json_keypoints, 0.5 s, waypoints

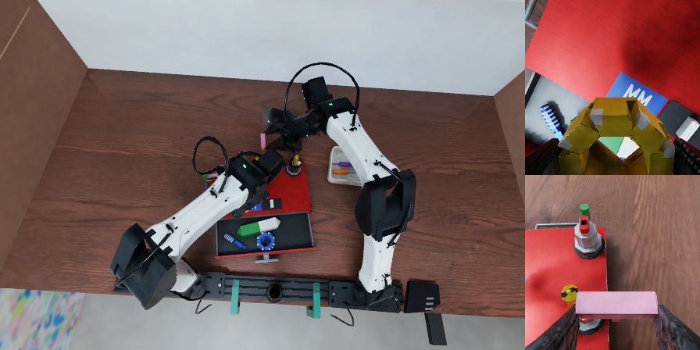R 396 52 198, -7 80 -60, 99 11 2, 45. L 224 108 150, 13 10 -99, 65 -76 1, 54. Camera -15 52 931, 38 1 -92, 7 -100 1
{"right": {"points": [404.6, -43.0, 270.5, 363.3, 48.9, 197.7, 427.9, 55.9, 198.9]}, "left": {"points": [208.5, 96.5, 268.1, 247.6, 80.1, 149.9, 199.7, 136.4, 149.3]}}

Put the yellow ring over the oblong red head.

{"right": {"points": [404.7, -43.1, 270.4, 385.7, 51.3, 198.2, 405.6, 53.5, 198.6]}, "left": {"points": [305.8, 162.4, 285.2, 333.5, 170.7, 167.6, 305.2, 188.8, 167.0]}}
